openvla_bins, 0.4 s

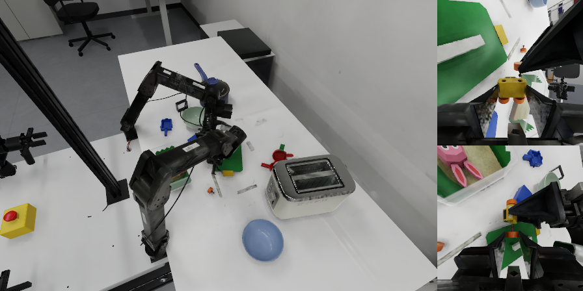R -19 30 893, -21 8 97, 20 -97 12, 24. L -55 18 932, -14 99 4, -39 -2 -92, 54. Camera 798, 0 -63 -78

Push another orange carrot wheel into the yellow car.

127 128 128 128 128 128 0 128 128 128 128 128 128 40
